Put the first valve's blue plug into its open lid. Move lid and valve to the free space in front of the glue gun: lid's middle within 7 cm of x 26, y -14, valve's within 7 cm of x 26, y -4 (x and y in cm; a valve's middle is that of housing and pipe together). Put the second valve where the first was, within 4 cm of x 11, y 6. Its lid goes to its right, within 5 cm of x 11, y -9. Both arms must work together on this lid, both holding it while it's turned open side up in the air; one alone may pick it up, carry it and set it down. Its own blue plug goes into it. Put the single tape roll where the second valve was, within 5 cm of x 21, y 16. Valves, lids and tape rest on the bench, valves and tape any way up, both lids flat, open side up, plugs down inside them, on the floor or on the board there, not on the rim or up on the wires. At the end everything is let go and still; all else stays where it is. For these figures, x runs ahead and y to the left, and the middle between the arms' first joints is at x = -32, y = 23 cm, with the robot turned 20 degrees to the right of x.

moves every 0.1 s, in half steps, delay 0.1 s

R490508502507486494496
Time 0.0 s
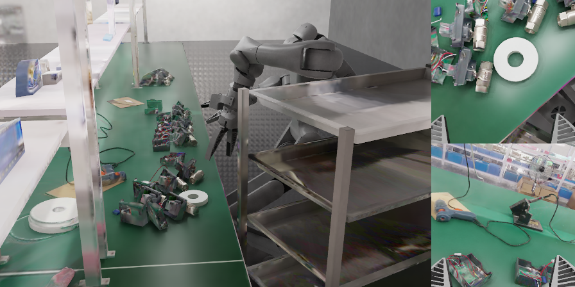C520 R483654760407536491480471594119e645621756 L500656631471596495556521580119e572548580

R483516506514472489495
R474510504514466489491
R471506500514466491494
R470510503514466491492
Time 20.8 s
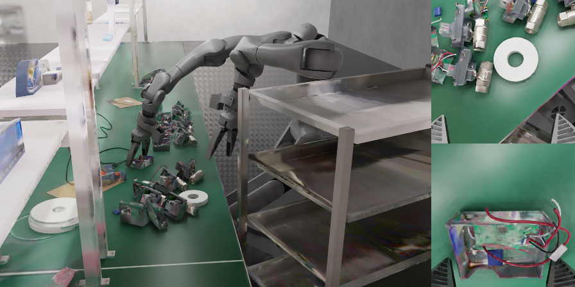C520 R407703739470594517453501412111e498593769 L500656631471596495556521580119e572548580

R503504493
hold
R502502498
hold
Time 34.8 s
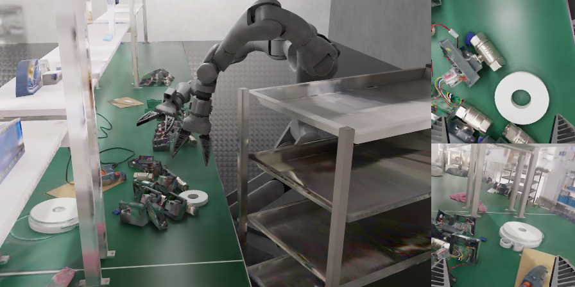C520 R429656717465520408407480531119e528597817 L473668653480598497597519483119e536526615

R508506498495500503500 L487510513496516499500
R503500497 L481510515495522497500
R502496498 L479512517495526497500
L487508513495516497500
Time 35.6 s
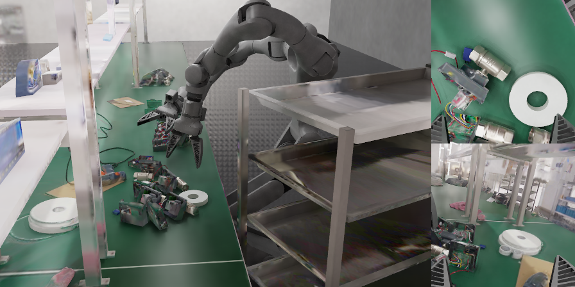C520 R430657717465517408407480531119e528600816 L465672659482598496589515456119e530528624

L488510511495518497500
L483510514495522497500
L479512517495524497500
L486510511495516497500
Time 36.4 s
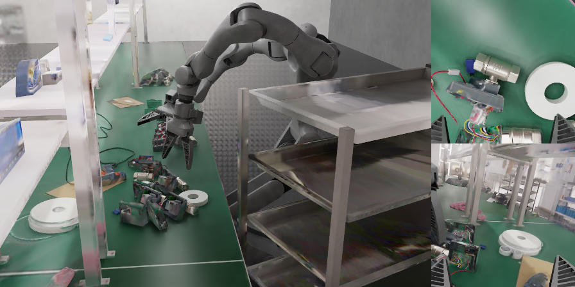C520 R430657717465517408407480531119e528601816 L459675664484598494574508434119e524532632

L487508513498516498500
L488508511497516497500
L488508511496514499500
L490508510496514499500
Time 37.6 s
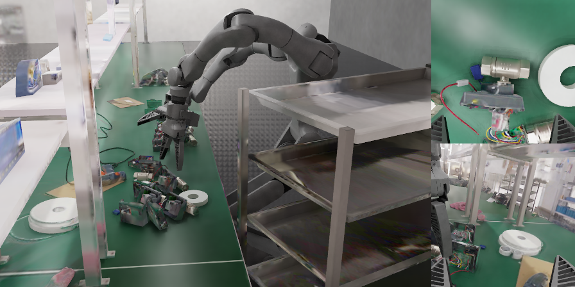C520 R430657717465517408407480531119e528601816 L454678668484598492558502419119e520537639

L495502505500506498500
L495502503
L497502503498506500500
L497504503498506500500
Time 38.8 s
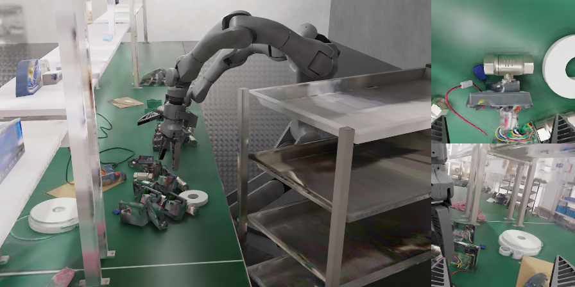C520 R430657717465517408407480531119e528601816 L451679670485599492550501414119e518539642

hold
hold
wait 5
L502512502
L505522503498502502500
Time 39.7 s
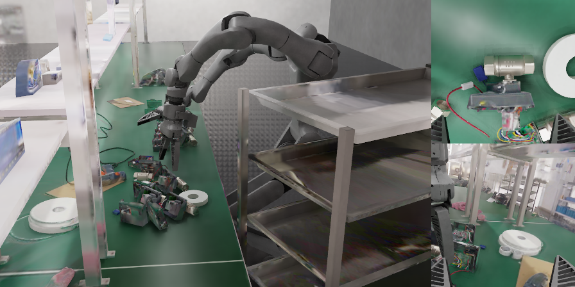C520 R430657717465517408407480531119e528601816 L451680670485599492549500413119e518539643

L507528505498504502500
L509528502
L508528500
L506530501
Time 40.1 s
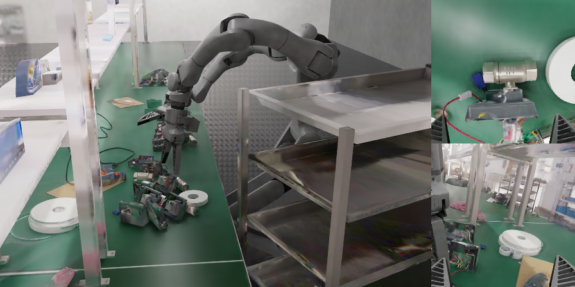C520 R430657717465517408407480531119e528601816 L453685671484598491547500412119e517541644

L507530503
L507524503
L504524499
L502526498
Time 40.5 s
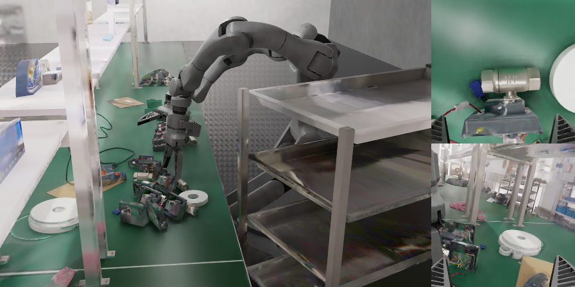C520 R430657717465517408407480531119e528601816 L454690672485598492547500412119e516544645

L500518498500500500460
L497506497500500500460
L497502497500500500460
L498502500500500502460
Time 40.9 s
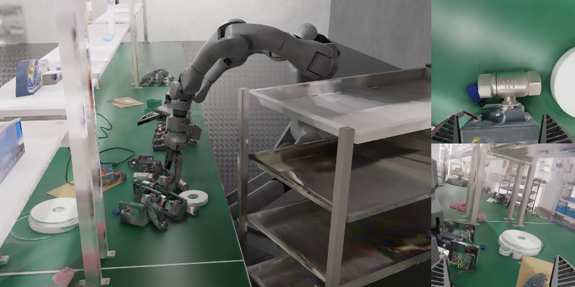C520 R430657717465517408407480531119e528601816 L454692672485598491547499412094e515545645

L498502500500500502460
L498502500500500502460
L505494503
L510486508
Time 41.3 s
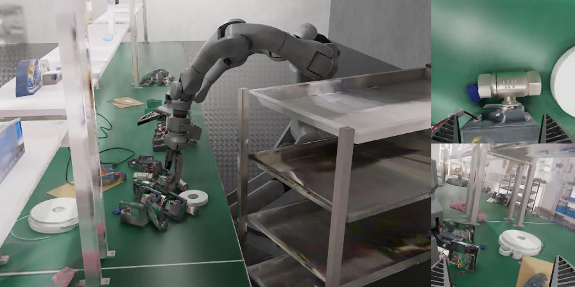C520 R430657717465517408407480531119e528601816 L455692672484598491546499411094e515544645

L514474509
L514466509
L516456509
L514446509
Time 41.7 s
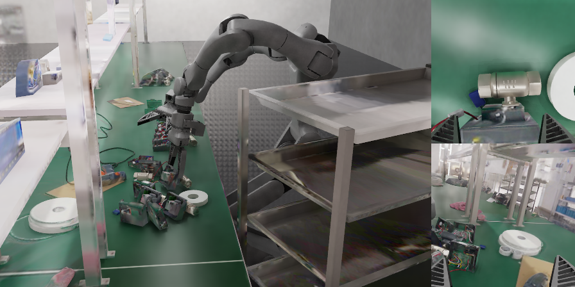C520 R430657717465517408407480531119e528601816 L459686674484598491546499411094e517540644

L505464503
L498486498
L500496498
hold
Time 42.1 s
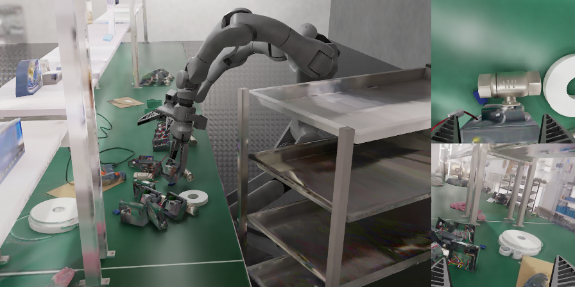C520 R430657717465517408407480531119e528601816 L460682675484598491546500411094e519536644

hold
hold
hold
hold
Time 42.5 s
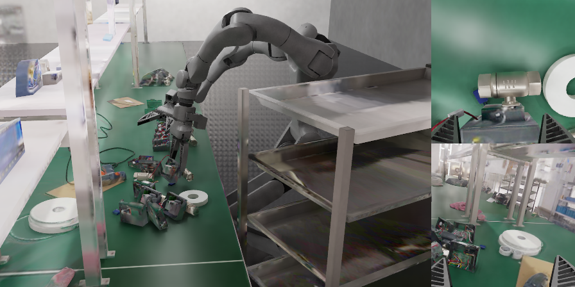C520 R430657717465517408407480531119e528601816 L460682675484598491547500412094e519536644

L507500511
L511500520
L514500528
L514500528
L514500528
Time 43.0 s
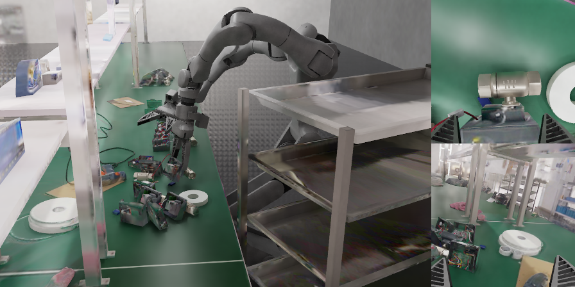C520 R430657717465517408407480531119e528601816 L462682679484598492547500412094e520536646

L514500528
L514500528
L513500524
L513502524
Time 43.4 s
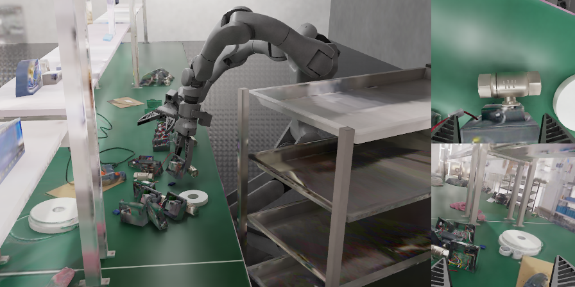C520 R430657717465517408407480531119e528601816 L465682684484598492547500412094e520535649

L514502526
L516502527
L516502527
L516502527
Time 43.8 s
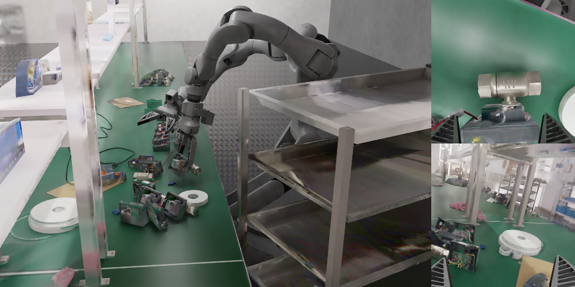C520 R430657717465517408407480531119e528601816 L467681689484598492547500412094e520535651

L516502527
L518504527500500498490
L515504523
L511512520
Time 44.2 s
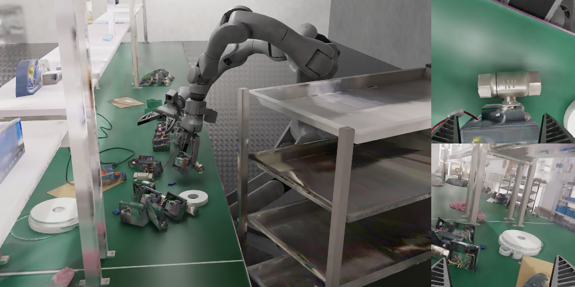C520 R430657717465517408407480531119e528601816 L470682694485598491547500412094e520536654

L509518521
L511522522
L511522522
L509522523
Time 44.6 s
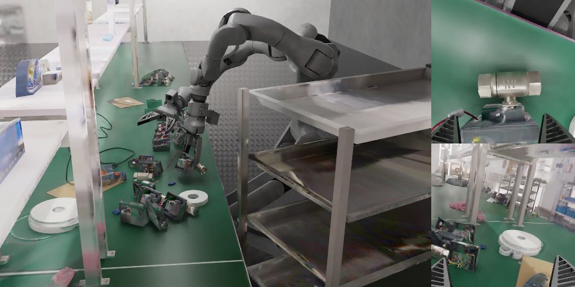C520 R430657717465517408407480531119e528601816 L472685697485598491547499412094e519538657

L506516517
L502520510
L501526506
L500522502
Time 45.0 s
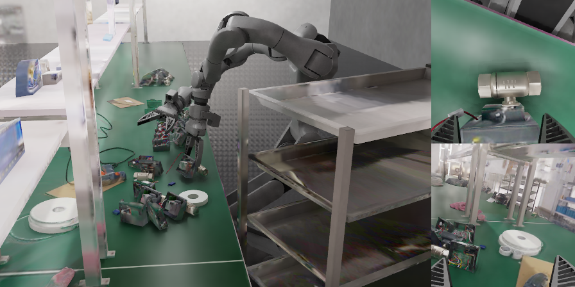C520 R430657717465517408407480531119e528601816 L473689699485598491547499412094e518540659

L498516502
L497512503
L497508503500502500526
L494504501500502500526
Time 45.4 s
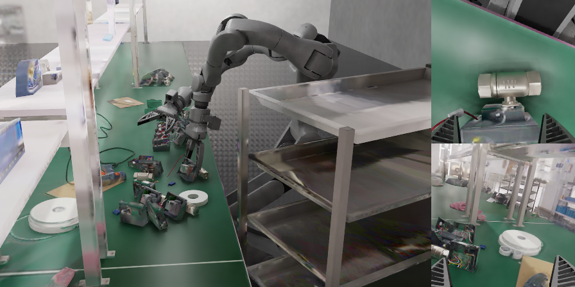C520 R430657717465517408407480531119e528601816 L473691699485599491548499412095e517542659

L496502501500502500524
L500502502500502500505
hold
hold
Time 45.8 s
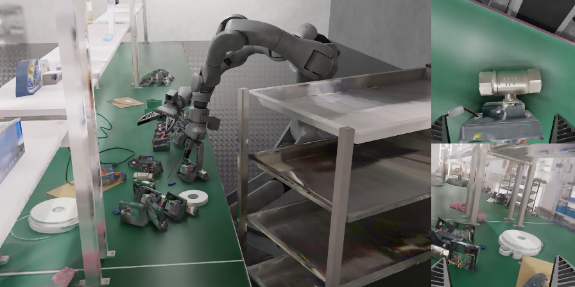C520 R430657717465517408407480531119e528601816 L473691699485598491548499412118e517542659

hold
L507462505
L512422506
L496424493501514504491e533436484
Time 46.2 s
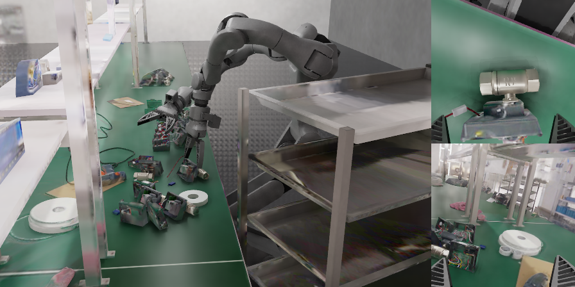C520 R430657717465517408407480531119e528601816 L474685700485598491547499412118e519539658

L481448480501530506491e528448479
L475458473501538506485
L475462473501538506490
L474466473502538508485
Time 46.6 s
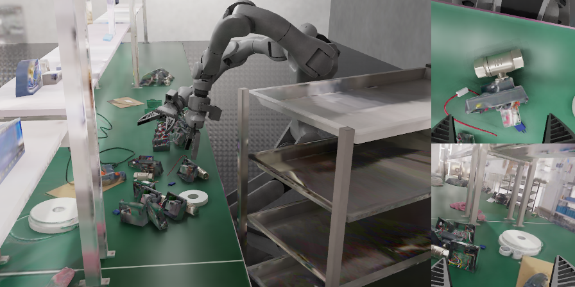C520 R430657717465517408407480531119e528601816 L470676695479598496523501403099e524530653

L474466473502538508489
L477466470501538506485
L475466471501538506490
L475468473501536506485
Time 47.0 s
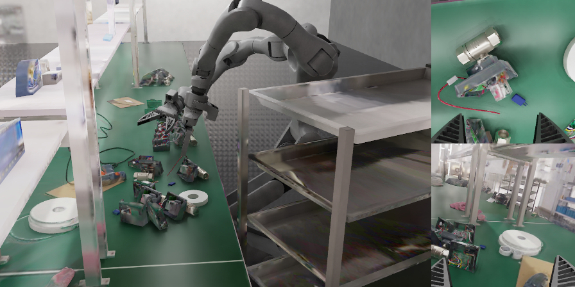C520 R430657717465517408407480531119e528601816 L464670689474597503494502400077e527525646

L474466473502536508489
L473466471502538508485
L475466471501538506490e519482475
L483478481501520504496e512488489
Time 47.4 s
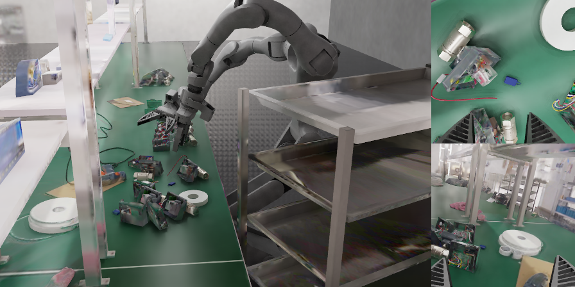C520 R430657717465517408407480531119e528601816 L459665683472595512466501406055e530522641

L493488495
L498494502
hold
hold
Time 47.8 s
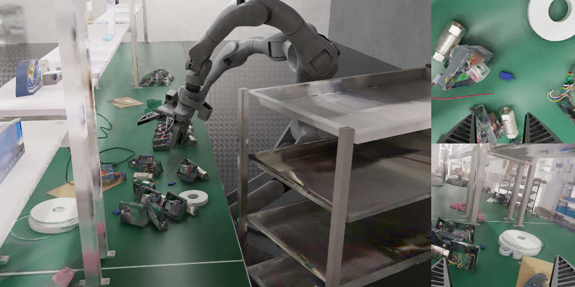C520 R430657717465517408407480531119e528601816 L458663682471595512464501407055e530522639

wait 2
L488500501e496504499
L459504493505504503500e487516495
L427514477508510506500e475530489
L410524455508512506500e466544485
L407534431505512505500e461556482
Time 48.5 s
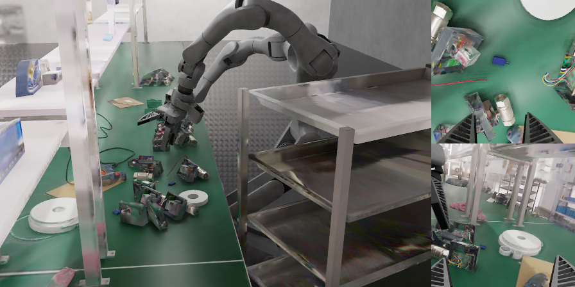C520 R430657717465517408407480531119e528601816 L445664679468593519458503409055e527527638

L416544406500512502500e461562480
L436550389496512499500e465562479
L458550384493510495500e471556482
L478542400493506495500e479546486
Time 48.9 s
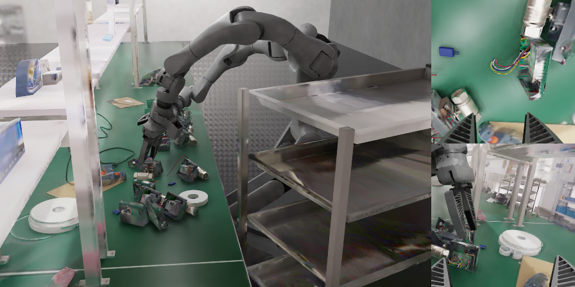C520 R430657717465517408407480531119e528601816 L430673658469593520449501414055e521537634

L491530434495502497500e488528490
L498514472e495514497
L498504492
hold
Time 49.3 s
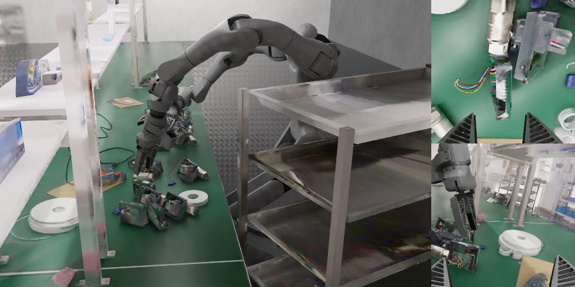C520 R430657717465517408407480531119e528601816 L429676650470594518448500414055e518542633

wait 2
L501514496
L505524493498498498500
L505528493
L503518497
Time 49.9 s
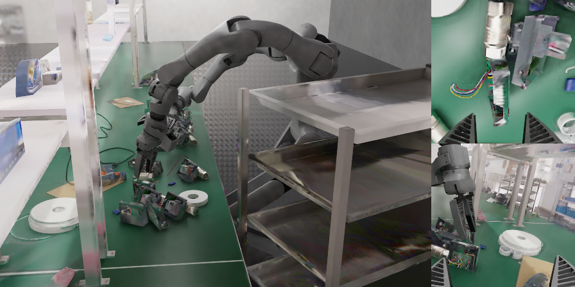C520 R430657717465517408407480531119e528601816 L430680648471594517449499414055e518543633

L502520500500496500500
L502524500
L505528503e497520484
L505530503e496522482
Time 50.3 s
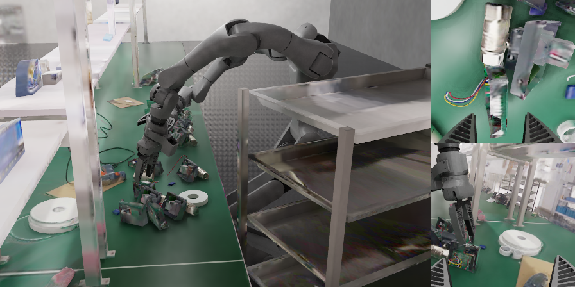C520 R430657717465517408407480531119e528601816 L430684649470594517449499414055e517546632

L508534492
L505526495
L498520500
L496520499
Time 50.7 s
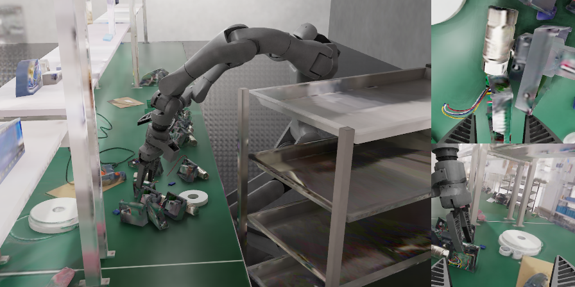C520 R430657717465517408407480531119e528601816 L431689648471594516450500413055e516549631

L496512501500500500495
L496504501500500500495
L498500502500500500492
L500500502500500500492
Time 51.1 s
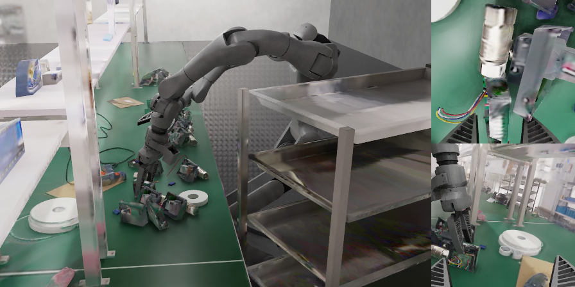C520 R430657717465517408407480531119e528601816 L431691647471594516450500413048e515550631

L500500502500500500492
L500500502500500500492
L500500502500500500492
L500500502500500500492
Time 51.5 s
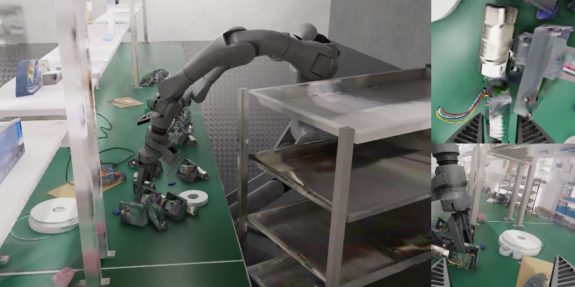C520 R430657717465517408407480531119e528601816 L430691648471594516450500413035e515550631

L500500502500500500492
L502500500500500500492
L500500500500500500492
L500500500500500500492
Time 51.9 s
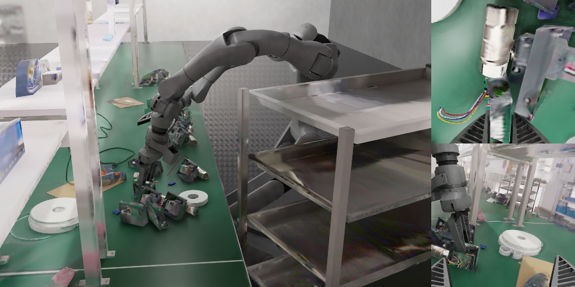C520 R430657717465517408407480531119e528601816 L431691648471594516450500413024e515550631

L500498498500500500492
L498498498500500500495
L498498500500500500495
L498490500500500500506
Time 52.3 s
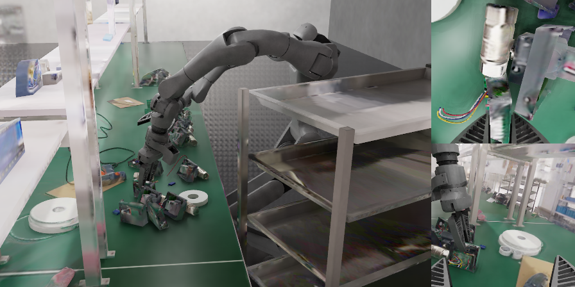C520 R430657717465517408407480531119e528601816 L430691648471594516450500413023e515550631

L498480502
L496462509
L497450515
L497438523
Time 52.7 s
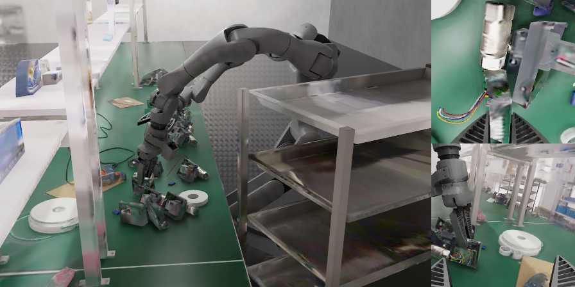C520 R430657717465517408407480531119e528601816 L430684649471594516450499413023e516546632

L498430527
L496426528
L496426528
L496454517
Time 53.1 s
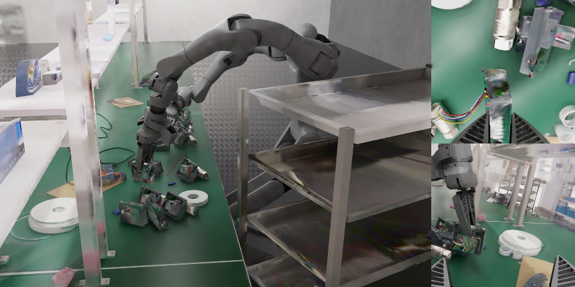C520 R430657717465517408407480531119e528601816 L429671654471594516450499413023e519540634

L497482507
hold
hold
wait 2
L499496513502500502500e500496502
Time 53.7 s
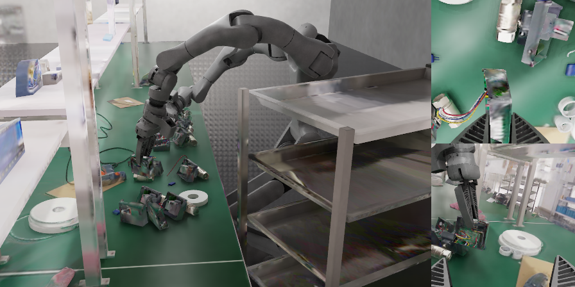C520 R430657717465517408407480531119e528601816 L429668654471594516450499413023e520537636

L491488541503500505500e503490516
L481476578506500509500e504482536
L475464606507498513500e506476554
L473460619507494515500e510472565
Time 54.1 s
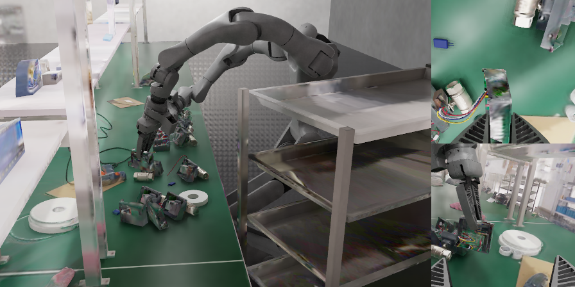C520 R430657717465517408407480531119e528601816 L426664668466592520452501412023e521535641

L477460618505492515500e514472573
L480464603503488516500e519474576
L484470584502486516500e523478575
L487476562499484515500e524482570
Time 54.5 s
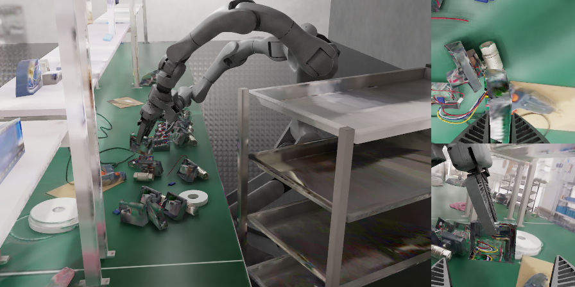C520 R430657717465517408407480531119e528601816 L423658689455587520461501408023e524530655

L490482539496484511500e522488561
L493488522496486509500e519492547
L494492510497492507500e513496530
L497496503e505498513
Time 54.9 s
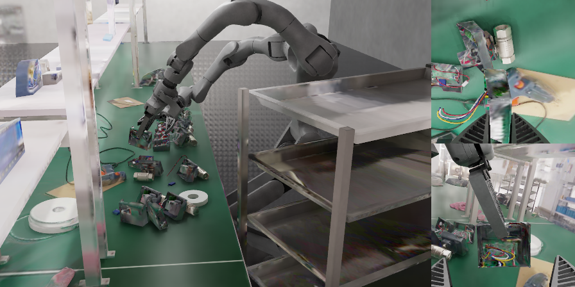C520 R430657717465517408407480531119e528601816 L422656695449585514470497405023e527528664

L496498499
L496498499
L496498499
L496498499
hold
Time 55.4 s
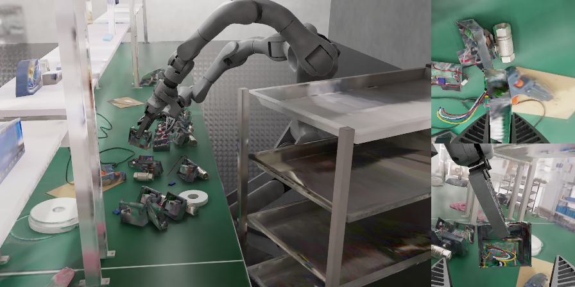C520 R430657717465517408407480531119e527601816 L422655695448585513470497405023e528528665

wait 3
R486506472
R472512447
R478508456
R480510455
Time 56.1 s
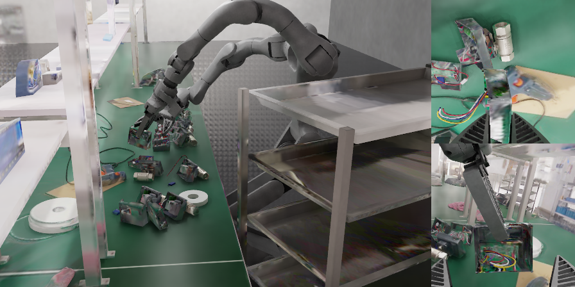C520 R427658710466517408407479531119e524602813 L422655695448585513470497405023e528528665

R473510453
R481510459
R486510466
R485508469
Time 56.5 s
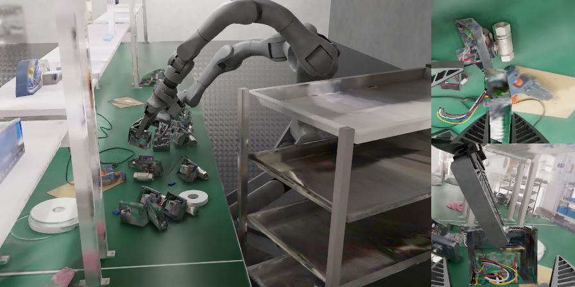C520 R423660703465517408407479531119e520604808 L422655695448585513470497405023e528528665

R487506470
R492504481
R493502485
R491502486
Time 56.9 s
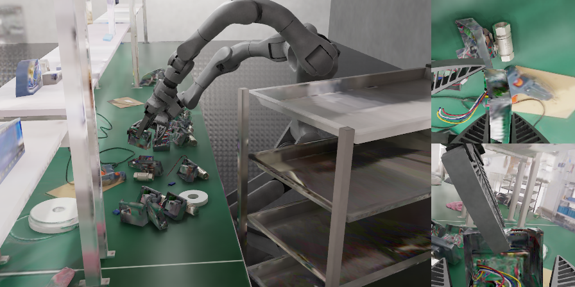C520 R421660699466517408407479531119e518605805 L422655695448585513470497405023e528528665

R491502486
R491502488
R491502488
R492502490
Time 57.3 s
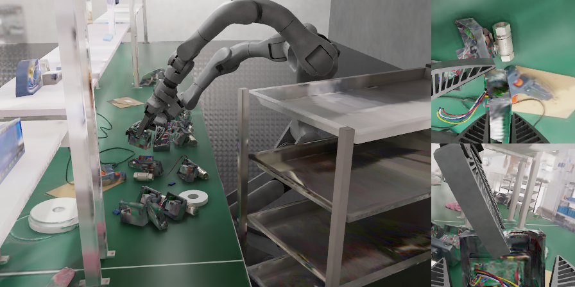C520 R420661696466517408407479531119e517606804 L422655695448585513470497405023e528528665

R493502489
R494502491
R495502495500502500494
R495500497500502500494
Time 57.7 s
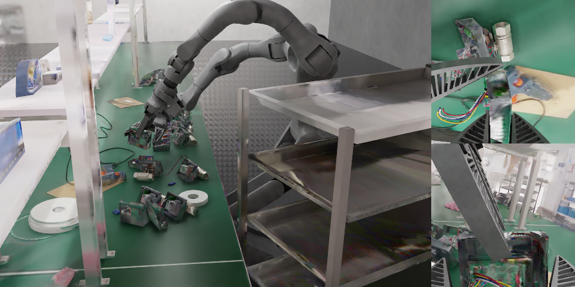C520 R419661695465517408407479532117e516607803 L422655695448585513470497405023e528528665

R500502498500500500488
R500502500500500500488
R500502498500500500488
R500500498500500500488
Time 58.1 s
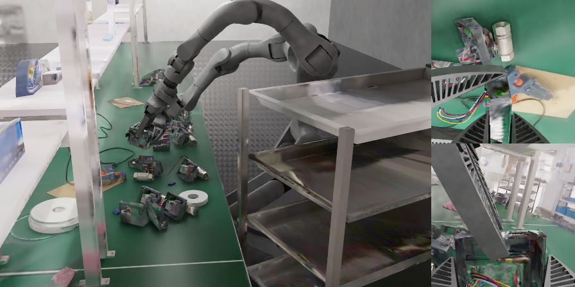C520 R419661695465517408407479532102e516607803 L421655695448584513470497405023e528528665

R500500498500500500494
R500500498500500500488
R500500498500500500494
R500500500500500500494
